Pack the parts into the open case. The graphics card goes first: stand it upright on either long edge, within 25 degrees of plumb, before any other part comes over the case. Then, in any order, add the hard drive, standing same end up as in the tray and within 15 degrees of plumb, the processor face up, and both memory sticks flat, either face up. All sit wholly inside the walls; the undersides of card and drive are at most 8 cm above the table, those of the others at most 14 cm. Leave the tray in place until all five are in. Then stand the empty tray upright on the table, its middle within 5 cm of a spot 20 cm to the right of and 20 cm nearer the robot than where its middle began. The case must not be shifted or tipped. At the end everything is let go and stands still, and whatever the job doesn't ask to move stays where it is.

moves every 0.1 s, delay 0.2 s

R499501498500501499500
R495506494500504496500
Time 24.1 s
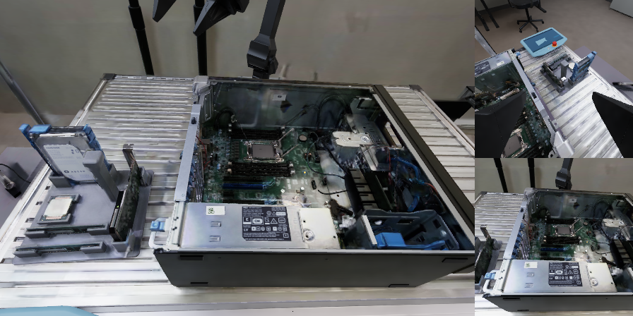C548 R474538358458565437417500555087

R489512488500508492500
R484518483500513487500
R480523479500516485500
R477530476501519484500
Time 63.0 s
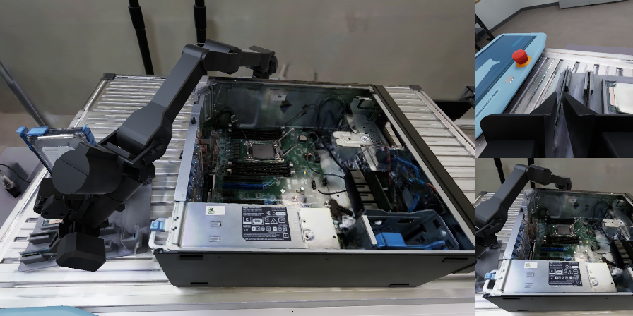C548 R425606289431556454458521588006

R499497500
R499497500
hold
hold
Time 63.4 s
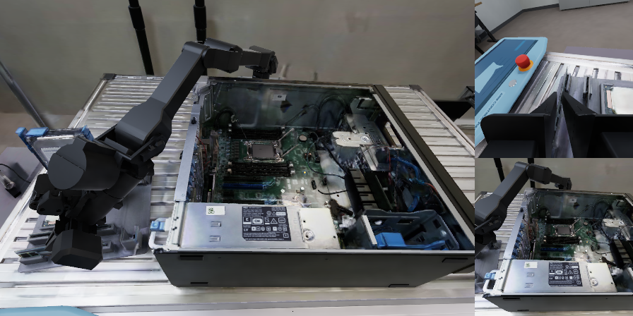C548 R424603289431555453458522588006

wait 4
R500498500
R500499501
R500497500
R500497500
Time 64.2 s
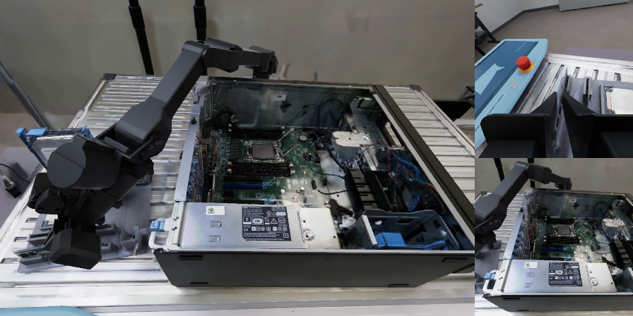C548 R424602289430554453458522588006

R501494500499499501490
R500490501498498501495
R500482502500495501500
R499473502501493500500
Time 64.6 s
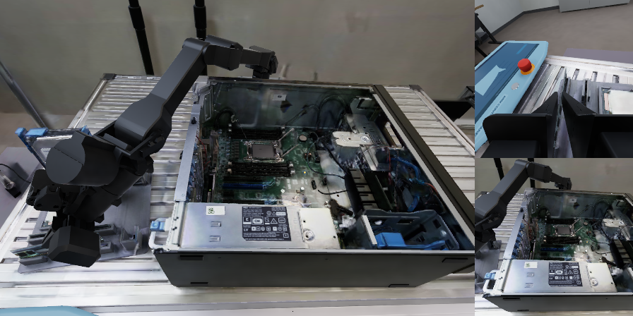C548 R424601289430554453457522588004

R497460503500490501500
R496458507501488501500
R508458514502498500500
R522459519502508499500
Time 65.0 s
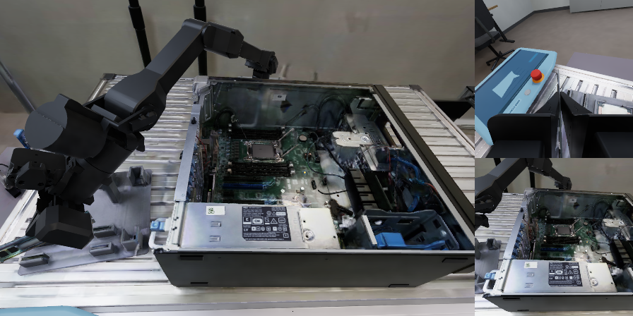C548 R423588289436553445448522582000

R533462522501510499500
R535464522501507499500
R535467523502501501500
R537468523503496503500
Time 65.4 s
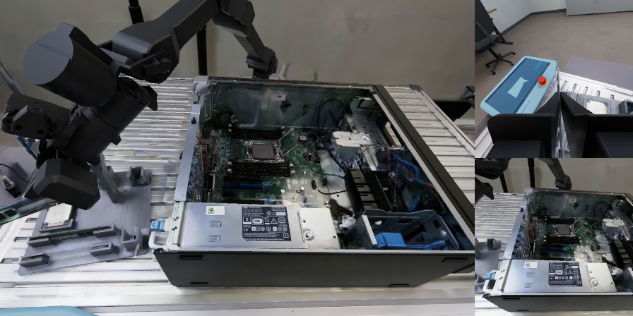C548 R432570296432554449452521586000

R540470522504492504500
R541471521506490504500
R542472521506489504500
R542472521506489504500
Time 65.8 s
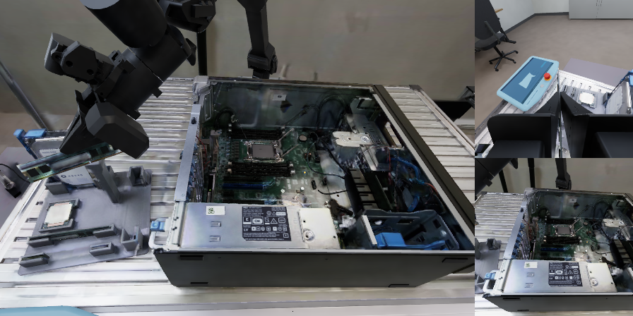C548 R447556304433553447447516583000

R542472521505490504500
R541471521505490504500
R541472522506490504500
R542472521506489504500
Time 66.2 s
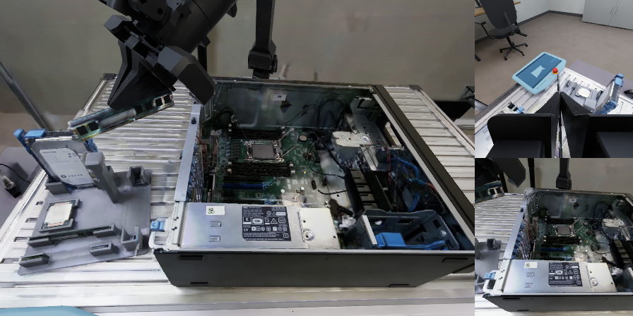C548 R464543312439553441434507575000

R541472521505490504500
R541471520505490504500
R524482513503494503500
R507495505
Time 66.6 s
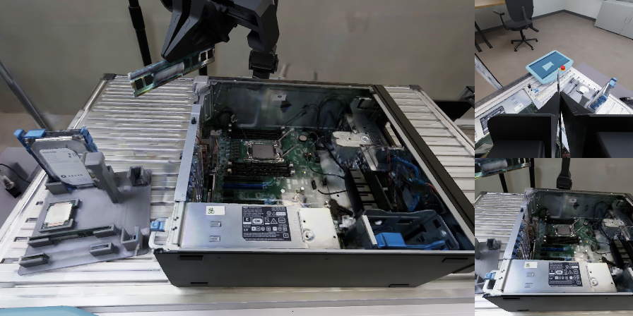C548 R481530319445554436423498564000

R499503500
R499502499
hold
hold
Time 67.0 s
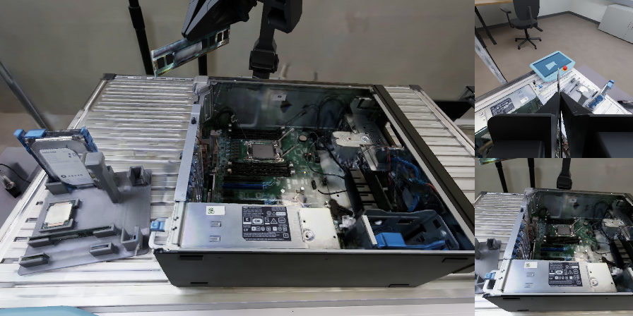C548 R485527322446554435421495561000

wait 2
R502504498501499500500
R508518492503496501500
R516536485506492502500
R525553480508488503500
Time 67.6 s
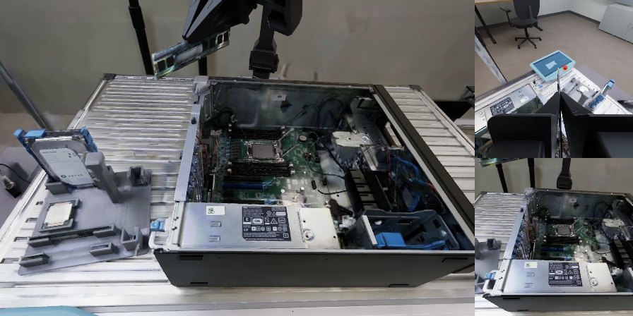C548 R486528321447555435421494561000

R532565481510486503500
R537574485511484503500
R539576492511484504500
R538575500511484504500
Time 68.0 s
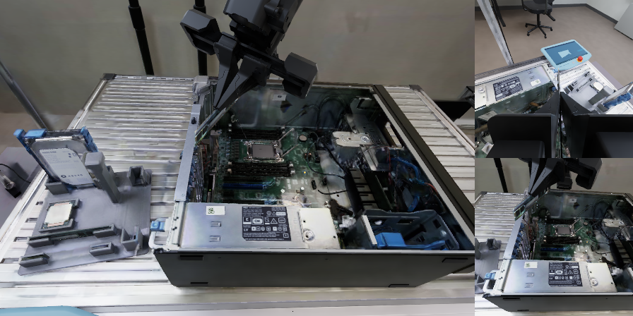C548 R496550314456561434412486545000

R535569507510484504500
R530560512508486504500
R523546512506489503500
R514526508503494502500
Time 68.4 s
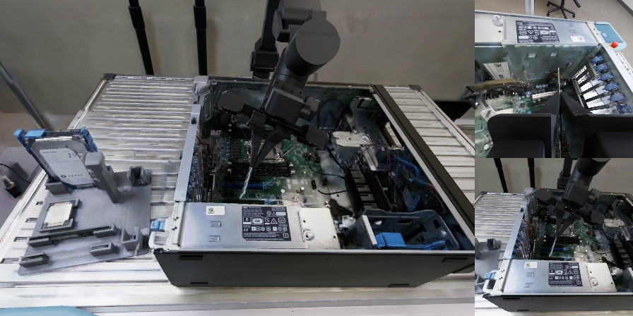C548 R511579315468568435405476522000

R505511504
R501502501
hold
hold
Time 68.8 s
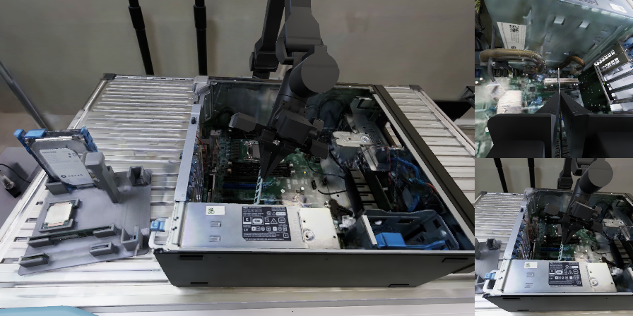C548 R516588318471570435405473513000

hold
R501504496
R504507491
R504509489500500499500
R503505493
R504505496
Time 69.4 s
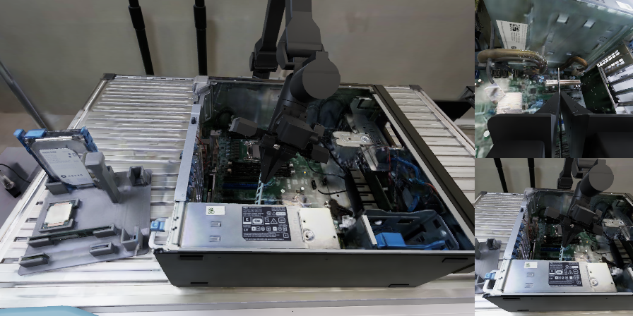C548 R517590316471570435405473513000

R506505496
R507506495
R506505495
R504503496
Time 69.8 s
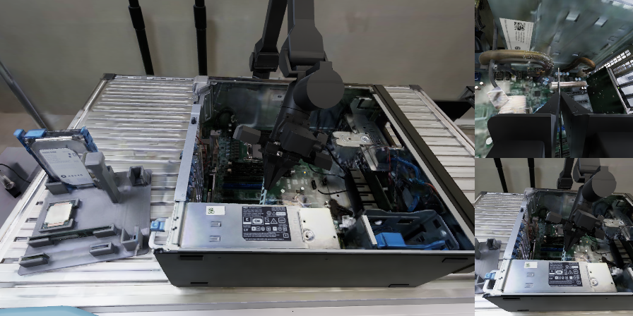C548 R519593314472571435404474513000

R504504497499499500500
R504504497
R504505498
R504504498
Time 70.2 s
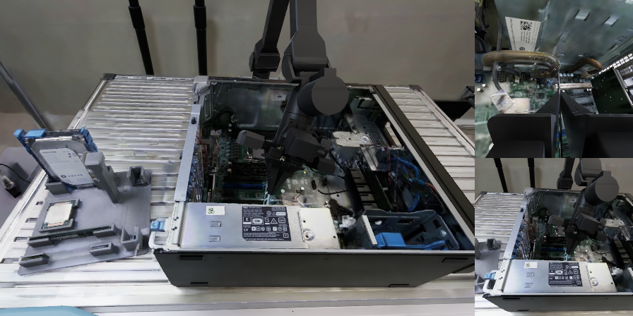C548 R520594313472570434404474513000

R504503498
R504503498
R503503498
R503503498
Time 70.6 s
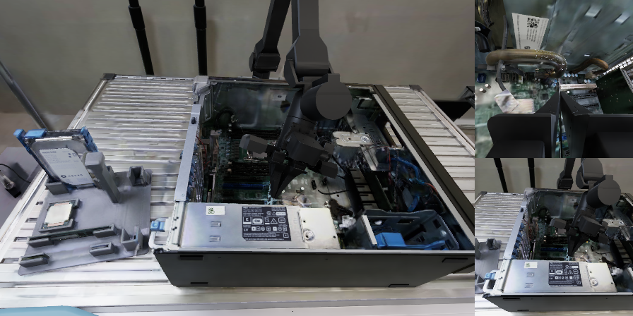C548 R522596312472570434404474513000

R502502498
R501502499499500500500
R501503499
R501505500
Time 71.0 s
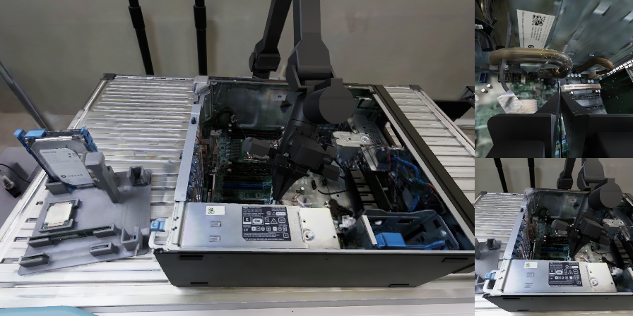C548 R523597311472570434404474513000

R501505500
R501505500
R501505499
R501505499
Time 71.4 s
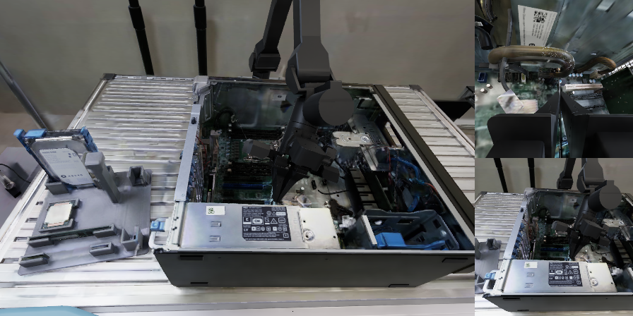C548 R523598311472569434404474513000

R501504500
R500503500
R500502499
hold
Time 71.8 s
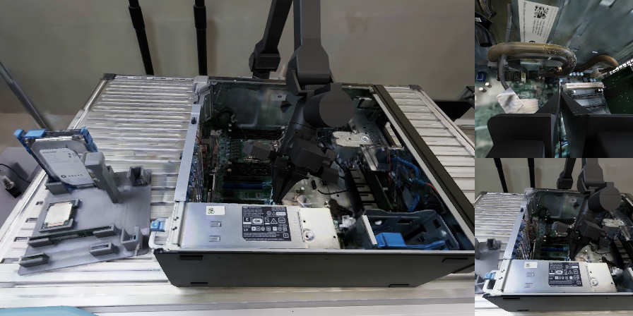C548 R523599311471569434405473513000

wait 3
R500501499500499500540
R500501499500499500540
R501501500500500500540
R500500501500500501520
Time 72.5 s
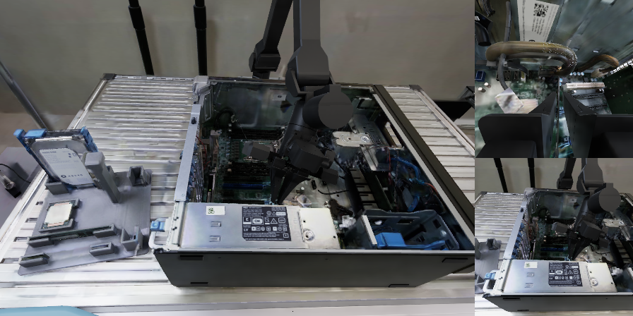C548 R524599311472569434404474513019

hold
hold
hold
hold
